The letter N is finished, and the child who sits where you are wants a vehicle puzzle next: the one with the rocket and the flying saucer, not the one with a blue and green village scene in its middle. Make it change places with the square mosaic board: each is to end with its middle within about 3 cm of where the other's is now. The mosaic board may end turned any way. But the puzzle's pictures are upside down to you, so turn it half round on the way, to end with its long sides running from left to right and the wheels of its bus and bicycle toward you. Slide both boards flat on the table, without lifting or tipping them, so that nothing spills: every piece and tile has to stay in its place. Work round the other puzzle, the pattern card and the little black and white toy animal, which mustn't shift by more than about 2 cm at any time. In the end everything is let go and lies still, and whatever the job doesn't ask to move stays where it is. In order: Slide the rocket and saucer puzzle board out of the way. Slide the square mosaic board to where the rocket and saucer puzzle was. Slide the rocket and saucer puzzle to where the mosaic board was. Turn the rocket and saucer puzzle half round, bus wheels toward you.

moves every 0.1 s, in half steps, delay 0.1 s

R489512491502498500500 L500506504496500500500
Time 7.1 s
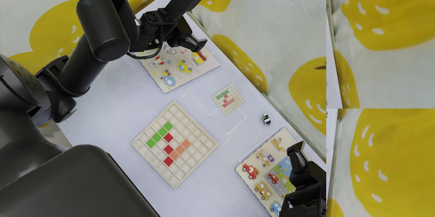C579 R598653250557558558571499430107e519649163 L523657341568560542551503414107e426652284

R477524484504496498500 L501514508494500498500
R456544471504492496500 L503524514494498502500
R436554464506486494500e436466374 L503536516496496506500
R409570456506482496500e419444358 L508546525495496508500e498494524
R393578451504478496500 L510554529493496510500e498490532
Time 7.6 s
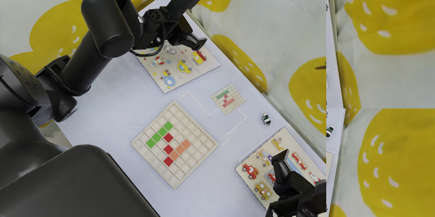C579 R589659245556550566577500436107e509645147 L524663344566563541552500415107e426651285

R379580454504476498495 L508556537493494510495
R375580458502478500495 L510554533493494510495
R372578464500478502494 L510554533493494510495
R372572468500478502500 L512552537495494510500
R372564472500478504500 L512552537493496512500e519486539
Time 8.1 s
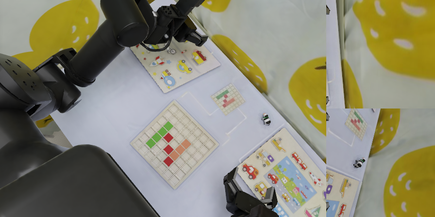C579 R557676235542543580589498454101e491627122 L526679354557572540558500418101e430649292

R371560477498478506500 L514550537491496511500e521482543
R373554484496478504500 L511548543493494512500
R371552485496478504500 L513548539493494510500
R370550491496480506495 L513548539493494510494
R372550494494480506495 L512550537491494511494
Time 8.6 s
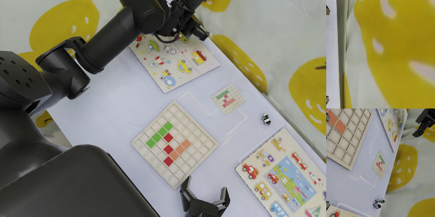C579 R525689232525545586596499473100e485619117 L529692363548580537562500421099e437646300

R394542499494482504495 L512544529493496508495
R416538500494486504500 L511536521496496506500
R448528501496492502500 L503528510e509488519
R474522502 L504518504e499492514
R490512501 L498510506
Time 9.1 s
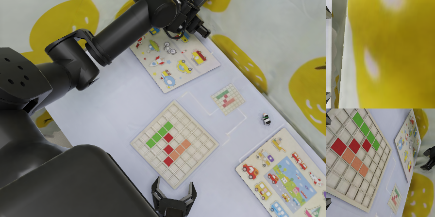C579 R507697232515550586599500483095e483618117 L530700368543583536564500423095e443643304

R496504502
hold
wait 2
R498516504 L498516498498500502500
R495532508 L496532498496500504500
R498540506 L496540496
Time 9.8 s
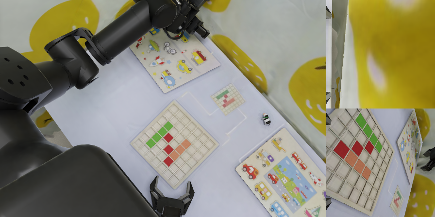C579 R506701232515549586599500483095e483620119 L530703368542584535564500423095e443642305

R502540502 L500540496
R502530500 L500532496
R500518500 L498520496498500502500
R500508500 L500508498
R500508496 L500504498
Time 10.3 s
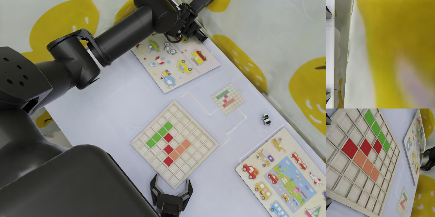C579 R506707233515549586599500483095e483625122 L529710368541585534564500423095e444642305

R498508494 L500504496
R498508494 L498504496
R498508496 L498504496
R498508496 L500504496
R498508494 L500504496
R498508494 L498504496
R498508494 L498504496
R498508494 L498504496
R498508494 L498504496
R498508496 L498504496
R500508496 L498504496
R498500494 L494500494
R498492494 L491498489
R498494496 L481498489498500504500
R502494500 L473498488
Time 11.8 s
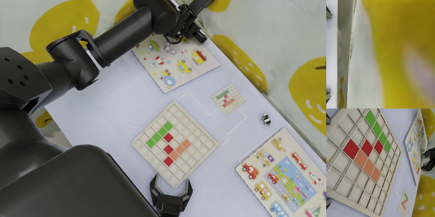C579 R506707232515550585599500483095e483624121 L529710366541585533564500423095e442643304

R502494502 L465500486496498506500
R502494502 L457502483493496508500
R502494502 L447502478495496508500
R502494502 L440502472495498508500
R502494502 L426502465495498508500
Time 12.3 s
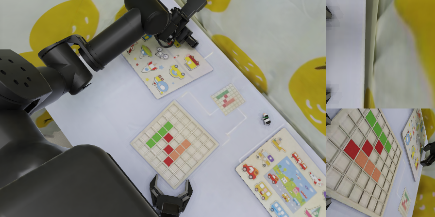C579 R506707232515550585599500483095e483624121 L519710360536589530565499424095e436645301

L418502463498496506500
L415502458498496504500
L413502456498496504500e418504467
L413502456e414498466
L411502458502496502500
